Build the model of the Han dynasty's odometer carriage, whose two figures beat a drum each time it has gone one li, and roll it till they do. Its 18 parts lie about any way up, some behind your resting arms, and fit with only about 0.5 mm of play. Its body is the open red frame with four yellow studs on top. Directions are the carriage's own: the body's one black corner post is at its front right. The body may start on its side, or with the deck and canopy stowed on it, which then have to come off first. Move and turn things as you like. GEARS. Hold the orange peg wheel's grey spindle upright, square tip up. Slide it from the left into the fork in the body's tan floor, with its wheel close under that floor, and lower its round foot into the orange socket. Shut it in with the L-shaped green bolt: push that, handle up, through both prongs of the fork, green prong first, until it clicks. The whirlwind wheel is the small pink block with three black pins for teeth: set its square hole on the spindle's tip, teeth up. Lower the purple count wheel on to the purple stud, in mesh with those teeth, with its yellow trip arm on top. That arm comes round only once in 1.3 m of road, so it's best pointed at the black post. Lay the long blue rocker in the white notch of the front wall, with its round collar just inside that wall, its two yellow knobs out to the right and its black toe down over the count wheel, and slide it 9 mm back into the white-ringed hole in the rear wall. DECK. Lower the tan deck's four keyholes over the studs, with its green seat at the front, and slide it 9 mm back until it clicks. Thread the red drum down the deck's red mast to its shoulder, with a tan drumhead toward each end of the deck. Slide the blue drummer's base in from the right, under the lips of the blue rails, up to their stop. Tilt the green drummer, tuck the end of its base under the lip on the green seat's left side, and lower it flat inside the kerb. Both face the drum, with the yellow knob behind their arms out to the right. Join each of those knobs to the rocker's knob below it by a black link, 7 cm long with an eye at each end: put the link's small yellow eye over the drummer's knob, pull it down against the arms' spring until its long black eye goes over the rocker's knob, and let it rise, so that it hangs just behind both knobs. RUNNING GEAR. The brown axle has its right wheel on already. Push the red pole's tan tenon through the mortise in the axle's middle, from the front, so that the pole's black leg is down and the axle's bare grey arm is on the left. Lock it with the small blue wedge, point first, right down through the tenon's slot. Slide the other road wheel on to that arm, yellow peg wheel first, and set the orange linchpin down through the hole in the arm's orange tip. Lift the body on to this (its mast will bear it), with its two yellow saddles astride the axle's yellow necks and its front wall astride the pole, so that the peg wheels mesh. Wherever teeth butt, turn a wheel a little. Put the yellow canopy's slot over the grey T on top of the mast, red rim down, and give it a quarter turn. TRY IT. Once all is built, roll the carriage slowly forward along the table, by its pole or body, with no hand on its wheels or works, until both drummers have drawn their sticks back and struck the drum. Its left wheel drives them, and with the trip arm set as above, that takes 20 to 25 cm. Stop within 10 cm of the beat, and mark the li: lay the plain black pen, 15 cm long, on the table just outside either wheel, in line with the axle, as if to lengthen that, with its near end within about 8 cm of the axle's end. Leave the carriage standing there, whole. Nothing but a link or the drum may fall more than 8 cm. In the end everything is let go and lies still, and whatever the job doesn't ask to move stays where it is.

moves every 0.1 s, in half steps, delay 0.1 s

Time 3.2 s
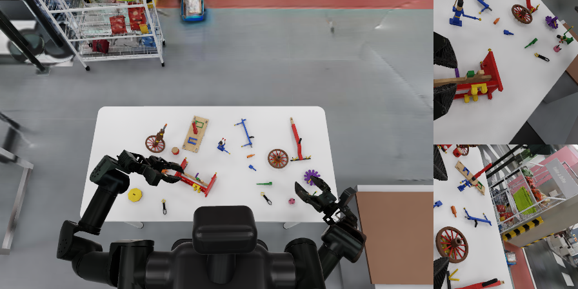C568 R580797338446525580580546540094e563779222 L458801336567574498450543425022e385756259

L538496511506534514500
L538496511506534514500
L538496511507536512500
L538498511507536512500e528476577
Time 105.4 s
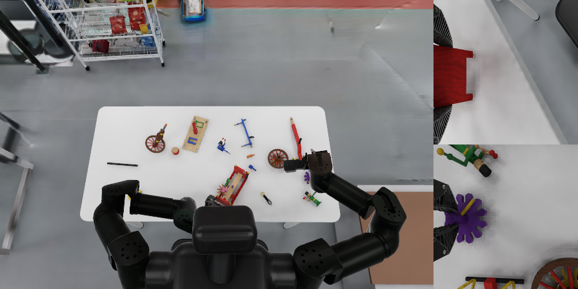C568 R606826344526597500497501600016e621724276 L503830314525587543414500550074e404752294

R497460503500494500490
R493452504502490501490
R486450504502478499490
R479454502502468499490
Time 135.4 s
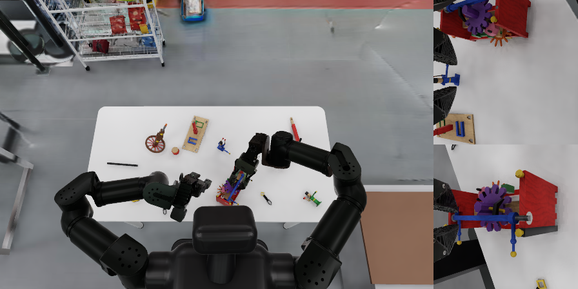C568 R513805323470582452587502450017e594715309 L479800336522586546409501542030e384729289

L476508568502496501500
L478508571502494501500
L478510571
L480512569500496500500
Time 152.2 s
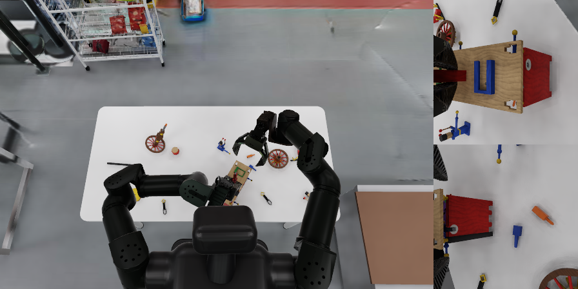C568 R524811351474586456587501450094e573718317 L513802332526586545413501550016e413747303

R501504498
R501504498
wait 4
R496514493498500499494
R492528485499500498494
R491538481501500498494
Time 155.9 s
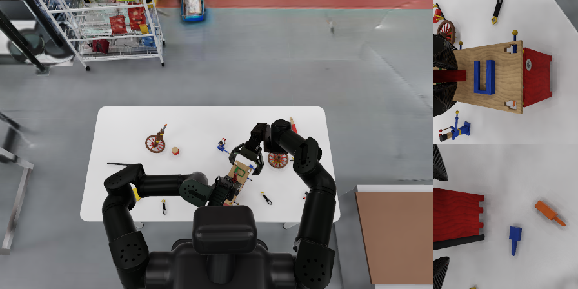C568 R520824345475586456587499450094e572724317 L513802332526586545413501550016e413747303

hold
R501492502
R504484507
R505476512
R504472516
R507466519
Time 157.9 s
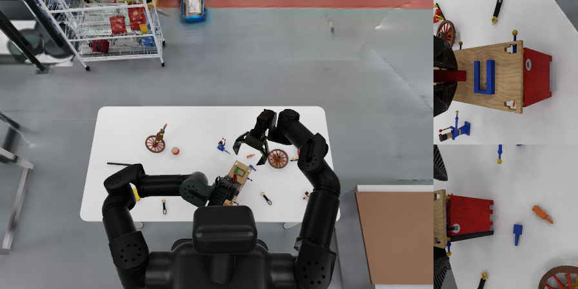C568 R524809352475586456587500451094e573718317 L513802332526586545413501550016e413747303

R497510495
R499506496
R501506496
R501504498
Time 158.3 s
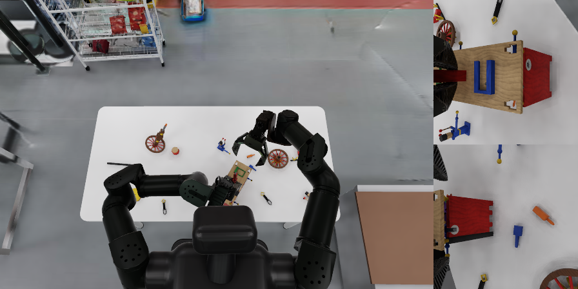C568 R523810351475586456587500451094e573719317 L513802332526586545413501550016e413747303

R502504501
R502504501
hold
hold
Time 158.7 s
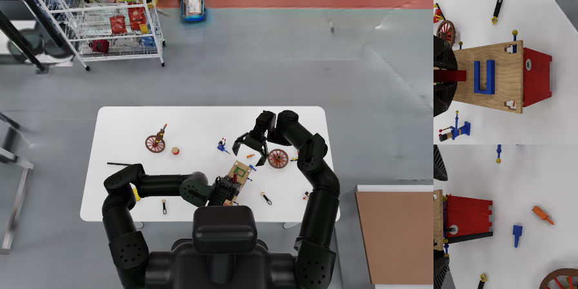C568 R524811351475586456587500450094e573719317 L513802332526586545413501550016e413747303

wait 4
R498514493501500502494
R494528486501500502494
R492536477500500500494
R491534481
R492528483
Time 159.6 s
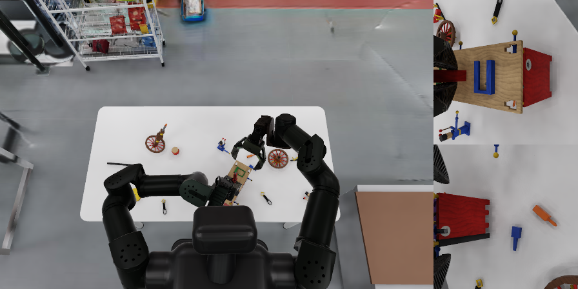C568 R522817348475587457587501450087e573720317 L513802332526586545413501550016e413747303

R496516491
R496512493
R496514493
R494516492
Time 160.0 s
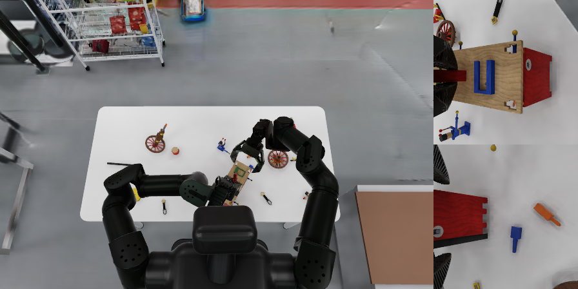C568 R521820347475586457587500450087e573722317 L513802332526586545413501550016e413747303

R496514493
R495510494
R497510495
R495510494
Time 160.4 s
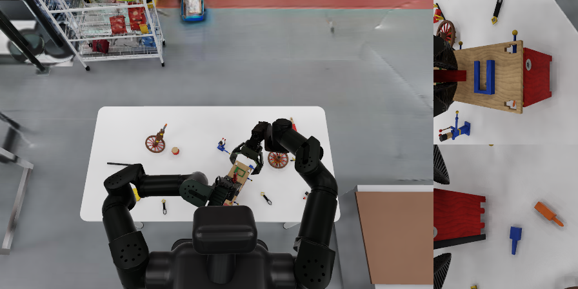C568 R521823346475587457587500450087e573723317 L513802332526586545413501550016e413747303

R496508493
R497504495498500499460
R498500499500500500460
R498500499499500502460
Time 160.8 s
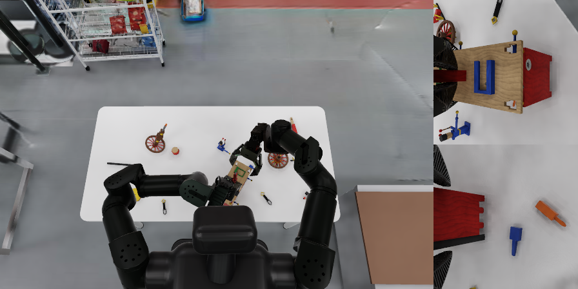C568 R520824345475586456587500451082e572723317 L513802332526586544413501550016e413747303

R498498499499500502460
R500498500500500500460
R500498500500500500460
hold
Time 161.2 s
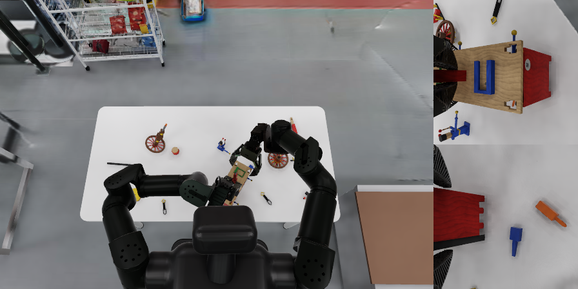C568 R520824345475586456587500450081e572724317 L513802332526586544413501550016e413747303

hold
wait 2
R500500500500500500514
R500500500500500500514
R500500500500500500512
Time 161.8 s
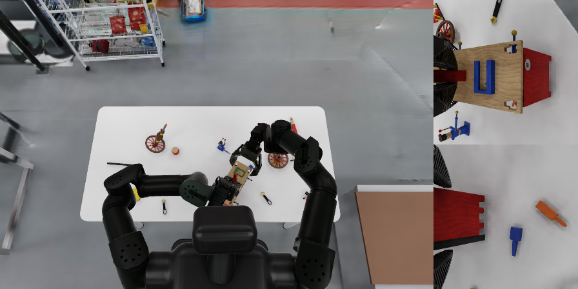C568 R520824344475586456587500451086e572724317 L513802332526586545413501550016e413747303

R499500502500500500507
hold
hold
hold
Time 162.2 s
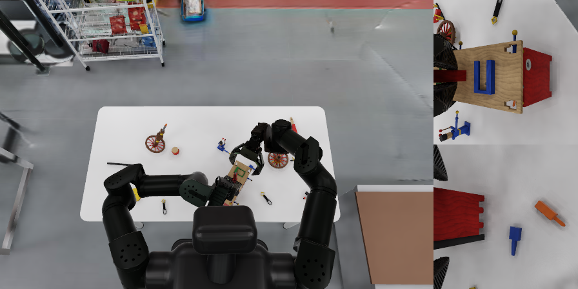C568 R520824345475586456587500451094e572724317 L513802332526586545413501550016e413747303

hold
R501494502
R504486507
R509476513
R510470517
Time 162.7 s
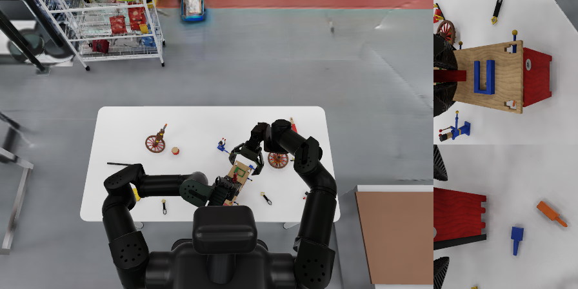C568 R521822345475586455587500451094e572723317 L513802332526586545413501550016e413747303

R510466522
R512462522
R514458525
R515454527
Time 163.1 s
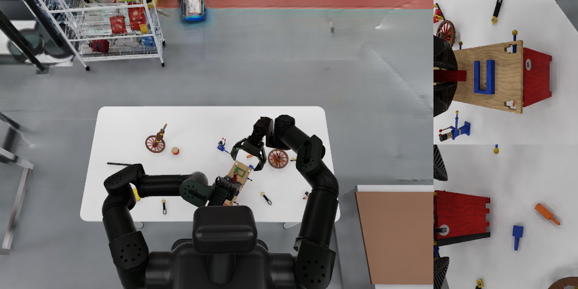C568 R523815349475586455587500451094e573720317 L513802332526586545413501550016e413747303

R509470519
R505490510
R504498501
R502500501
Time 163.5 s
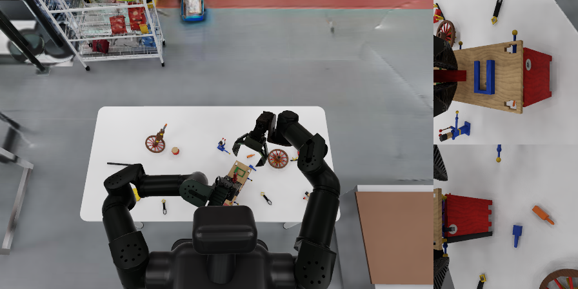C568 R524811351475586456587500451094e574719317 L513802332526586545413501550016e413747303

R502500501
hold
R505490506
R507480510
R502488509
R498502501
R497510495
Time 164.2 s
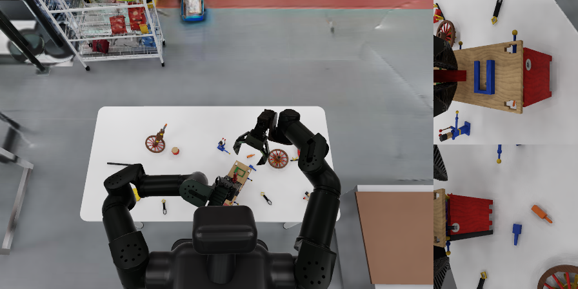C568 R524809352475586456587500451094e574718317 L513802332526586545413501550016e413747303

R496514493
R500512494
R501506496
hold
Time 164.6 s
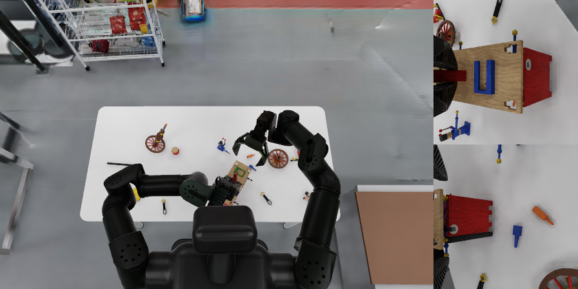C568 R524811351475586456587501451094e574719317 L513802332526586545413501550016e413747303

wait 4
R496518493500500500494
R492530485500500500494
R492538479498500499494
R491534481
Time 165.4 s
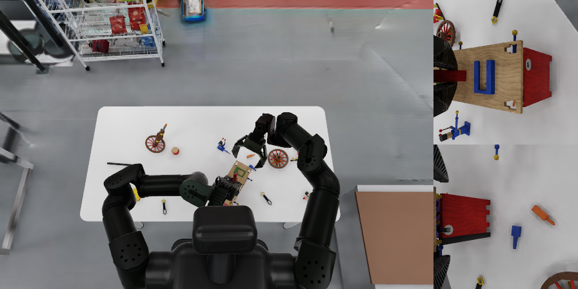C568 R523814350474586456587501450090e573720317 L513802332526586545413501550016e413747303

R492530483
R495516490
R496514493
R496514493
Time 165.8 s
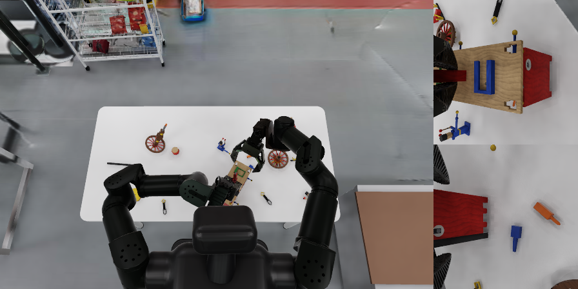C568 R522819347475586456587500450087e573722317 L513802332526586545413501550016e413747303

R496516491
R496514493
R495510494
R495510494
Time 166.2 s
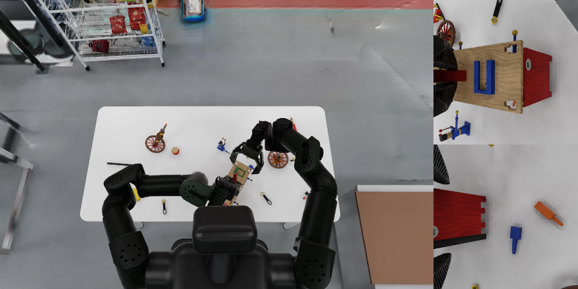C568 R521822345475586456587500450087e572723317 L513802332526586545413501550016e413747303

R497510495
R498510493
R499506496500500500460
R499502498500500500460
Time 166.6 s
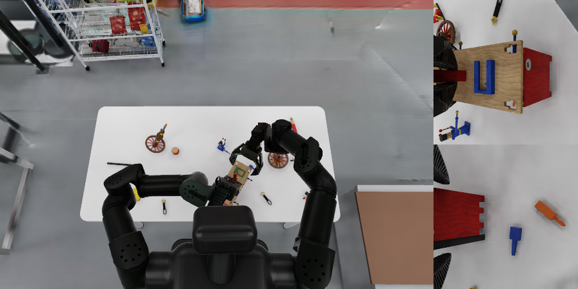C568 R520824345475586456587500450085e572724317 L513802332526586545413501550016e413747303

R498500499500500500460
R500500500500500500460
R500500500500500500460
R500500500500500500460
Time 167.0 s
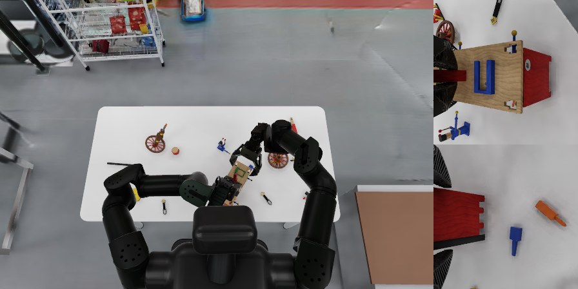C568 R520824345475586456587500450080e572724317 L513802332526586544413501550016e413747303

hold
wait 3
R500500500500500500514
R500500500500500500514
R500500500500500500512
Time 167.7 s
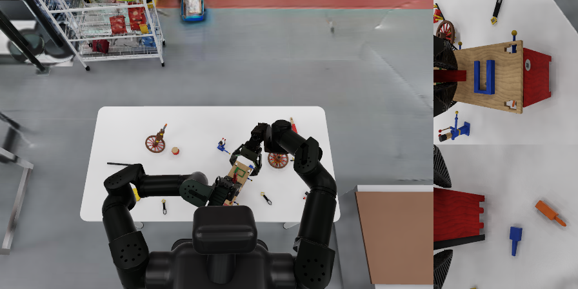C568 R520824345475586456587500450086e572724317 L513802332526586545413501550016e413747303

R500500500500500500508
hold
hold
hold
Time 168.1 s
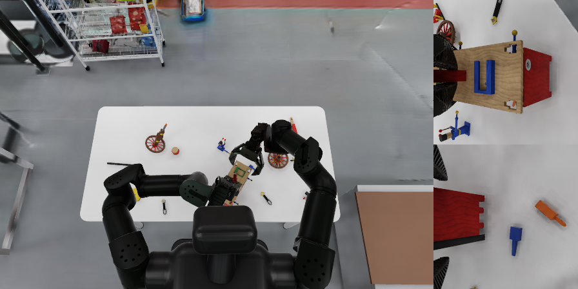C568 R520824345475586456587500450094e572724317 L513802332526586545413501550016e413747303

hold
R501492504
R504484507
R506476514
R508470517
R507464521
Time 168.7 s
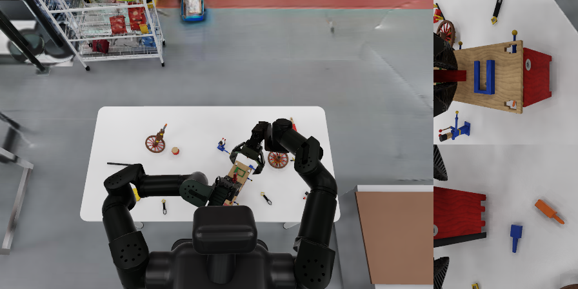C568 R521822346475586455587499451094e573723317 L513802332526586545413501550016e413747303

R508460523
R509454526
R513452529
R507468521
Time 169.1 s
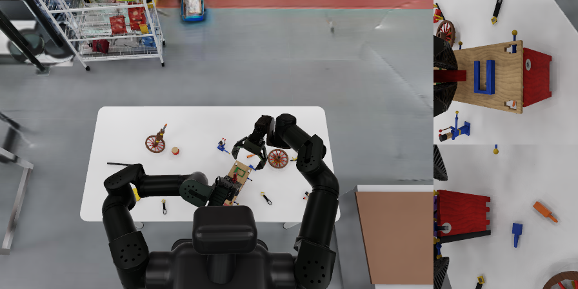C568 R524814349476586455587499451094e573720317 L513802332526586545413501550016e413747303

R501486511
R499496502
R499496502
R499496502
R499496502
R499496502
hold
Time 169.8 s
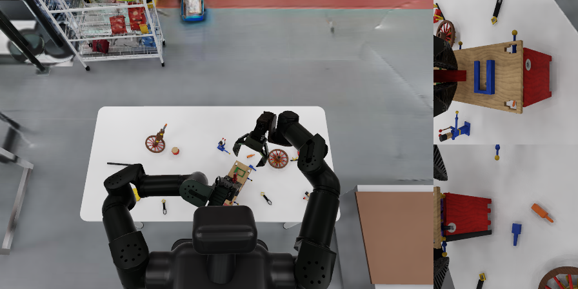C568 R524811351475586456587500450094e573719317 L513802332526586545413501550016e413747303

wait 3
R499514502500500500493
R499528504500500500493
R497544497500500500494
R494550492
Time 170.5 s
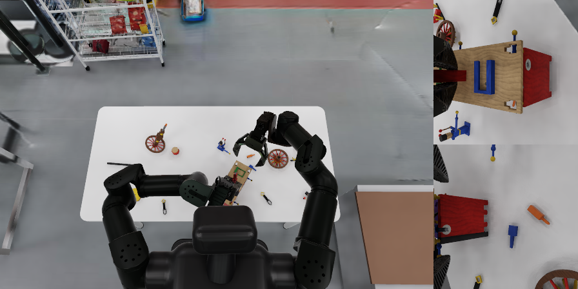C568 R524814352474586456587500450089e572722317 L513802332526586545413501550016e413747303

R492550483
R490546478
R494530484
R494526484
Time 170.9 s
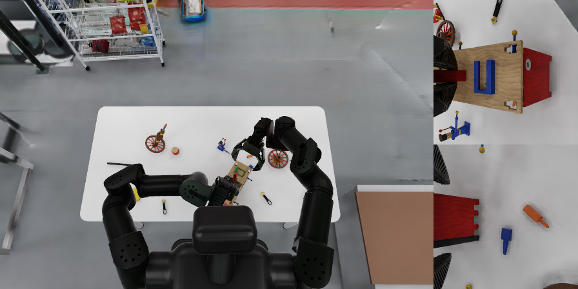C568 R522822349474586457587501450087e570727317 L513802332526586545413501550016e413747303

R494528486
R497530482
R498520487
R498516491
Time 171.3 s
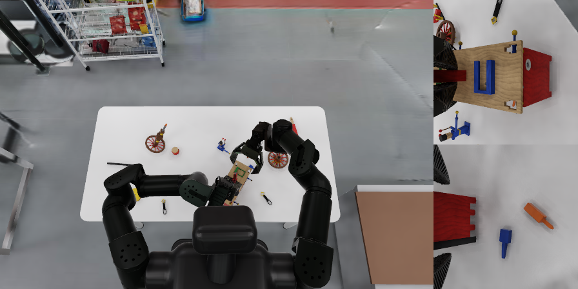C568 R521827347474586456587501450087e569728316 L513802332526586545413501550016e413747303

R498516491
R498518491
R498516491
R498518491
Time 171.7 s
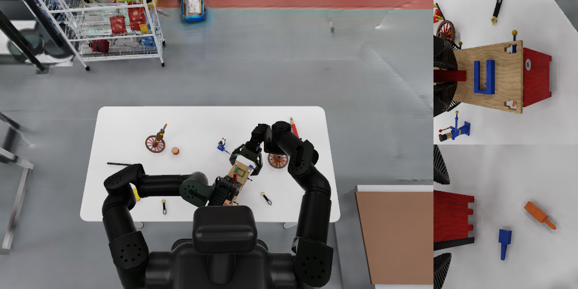C568 R520829346474586456587501450087e569729316 L513802332526586545413501550016e413747303

R498518491
R500514492
R501508496501500498460
R501504496501500498460
